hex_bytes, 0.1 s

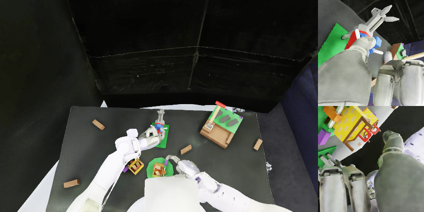R 59 1175 261, -80 60 3, -10 -8 -99, 84, tips -53 -55 198, -52 -152 195, -18 -81 94, 4 -77 91, 19 -89 78. L -1 1106 461, 27 24 93, 96 -14 -25, 31, tips -44 81 195, -41 120 194, -19 77 97, 5 76 97, 19 85 80. Camera 1285, 1 88 48, 100 -1 0

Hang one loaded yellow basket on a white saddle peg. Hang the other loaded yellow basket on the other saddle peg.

85F7EC85080080080015B800800800800800800800800800800800800800800800800800800800800800A48800800800800800800800800800800800800800800800
